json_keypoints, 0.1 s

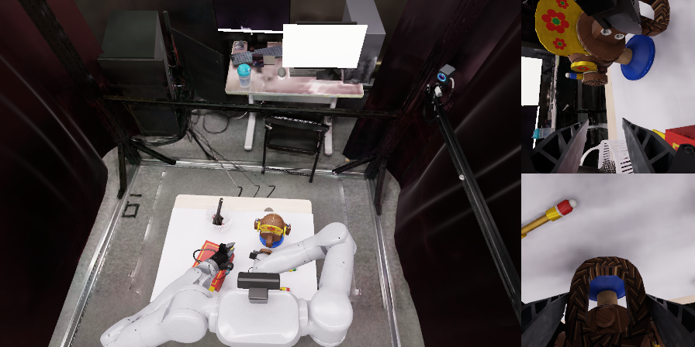R 313 -15 155, 49 -3 -87, 24 97 10, 68. L 335 140 209, 75 -47 -46, -49 8 -87, 32. Camera -105 -16 1518, 54 3 -84, 4 -100 -1
{"right": {"points": [253.7, -11.8, 259.4, 302.2, -57.5, 150.3, 323.1, 27.5, 159.5]}, "left": {"points": [244.6, 196.8, 264.8, 321.9, 142.4, 186.5, 347.3, 138.2, 231.8]}}

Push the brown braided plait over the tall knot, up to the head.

{"right": {"points": [253.0, -12.6, 260.4, 312.9, -40.0, 157.4, 322.5, 5.4, 161.5]}, "left": {"points": [244.5, 196.8, 264.8, 321.6, 142.4, 186.2, 347.2, 138.2, 231.7]}}
